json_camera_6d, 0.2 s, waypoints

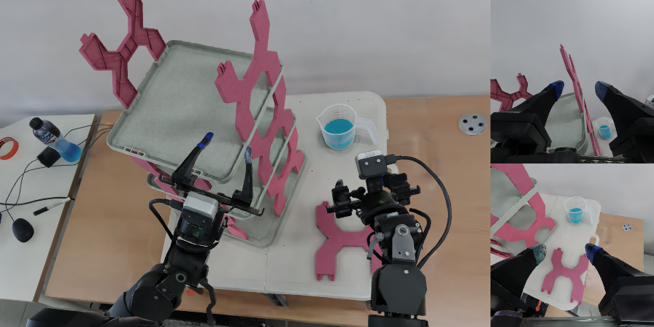R 222 31 849, -6 -41 91, 97 -22 -3, 65. L -24 -31 656, 32 -94 -8, 94 33 -5, 55. Camera 993, -23 -46 -86
{"right": {"position": [0.222, 0.031, 0.849], "rotation": [-0.216, -0.887, -0.409, 0.975, -0.221, -0.035], "gripper": 0.065}, "left": {"position": [-0.024, -0.031, 0.656], "rotation": [-0.073, 0.056, -0.996, 0.944, 0.327, -0.051], "gripper": 0.055}}

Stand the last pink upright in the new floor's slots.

{"right": {"position": [0.237, 0.048, 0.875], "rotation": [-0.180, -0.916, -0.358, 0.984, -0.166, -0.068], "gripper": 0.066}, "left": {"position": [-0.022, -0.027, 0.650], "rotation": [-0.033, 0.134, -0.990, 0.947, 0.321, 0.012], "gripper": 0.061}}
